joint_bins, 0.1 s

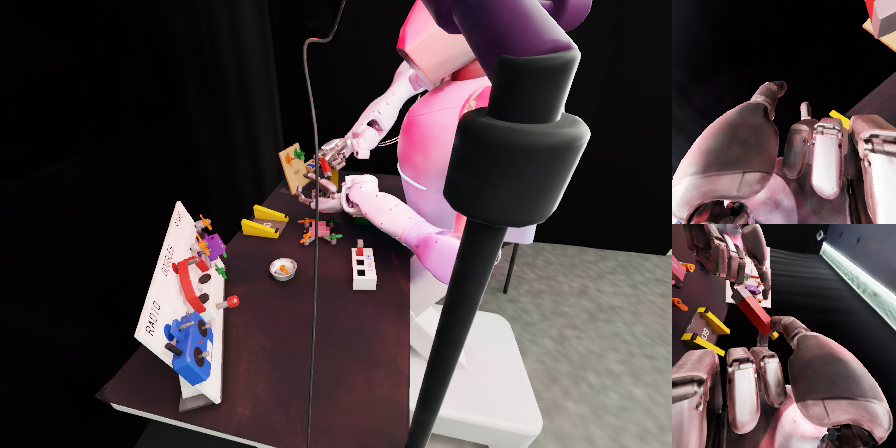R joints 115 -68 -53 115 -1 -16 18, 421 -133 220, 16 98 -9, -74 18 65, 13, tips -47 -78 196, -45 -99 196, -28 -75 101, -8 -76 93, 11 -84 84. L joints 16 -15 45 104 -16 -44 13, 463 -19 189, 72 -56 40, 45 -6 -89, 36, tips -50 73 196, -48 119 196, -28 79 96, -7 80 91, 13 87 82. Camera 236 816 597, 12 -82 -55, -99 -15 0

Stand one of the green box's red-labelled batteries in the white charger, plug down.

123 131 132 125 140 129 131 17 128 128 128 128 128 128 128 128 128 128 128 128 128 128 128 128 128 128 128 128 128 128 93 128 128 128 128 128 128 128 128 128 128 128 128 128 128 128
